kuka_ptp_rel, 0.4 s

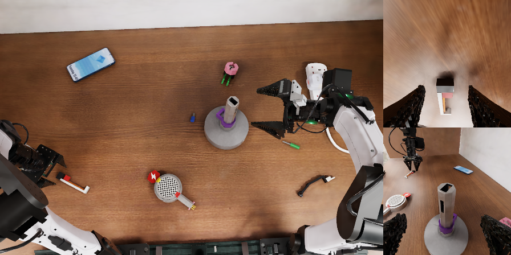R joints -11 96 64 -44 -75 -75, 346 -151 203, 25 93 -25, 96 -26 0, 88. L joints 38 115 73 -61 6 -21, 239 422 24, -12 -22 -97, 87 -49 1, 56. Camera 33 24 906, 35 0 -94, -4 -100 -1

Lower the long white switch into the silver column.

R: GRIP(87.7)
L: PTP_REL {A1 0.00, A2 0.45, A3 -0.36, A4 0.81, A5 -0.01, A6 0.00}
L: GRIP(54.5)
